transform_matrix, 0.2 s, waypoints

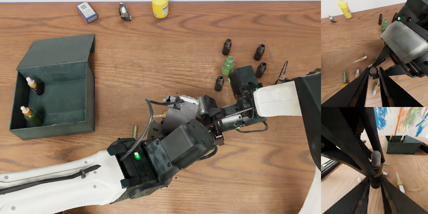R 248 -12 83, -22 94 -25, 97 22 -1, 22. L 244 -10 128, 71 -22 -67, -30 -95 -1, 22. Camera 6 -4 711, 44 7 -90, 5 -100 -5
right matrix: -0.044 0.975 -0.218 0.248 0.244 0.223 0.944 -0.012 0.969 -0.012 -0.248 0.083; gripper: 0.022
left matrix: 0.633 -0.298 0.715 0.244 -0.206 -0.954 -0.215 -0.010 0.746 -0.011 -0.665 0.128; gripper: 0.022

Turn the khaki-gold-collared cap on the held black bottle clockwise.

right matrix: -0.044 0.975 -0.218 0.248 0.244 0.223 0.944 -0.012 0.969 -0.011 -0.248 0.083; gripper: 0.010
left matrix: 0.633 -0.297 0.715 0.243 -0.207 -0.955 -0.213 -0.009 0.746 -0.013 -0.666 0.128; gripper: 0.007
